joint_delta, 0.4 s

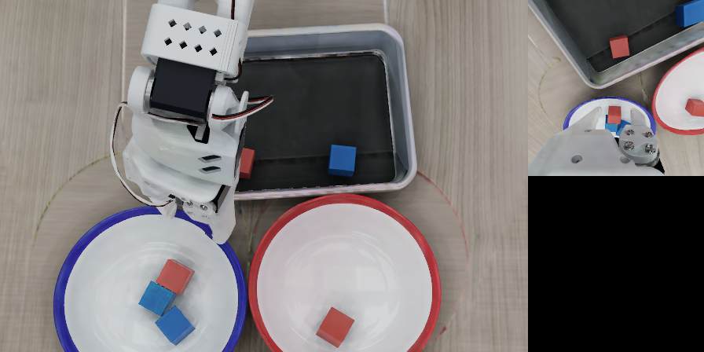R joints 11 20 -9 65 80, 265 -52 62, 22 -7 -97, 40 92 3, 30. Camera 375 -2 628, -24 0 -97, -1 100 0

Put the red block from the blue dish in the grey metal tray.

R510630299579488501
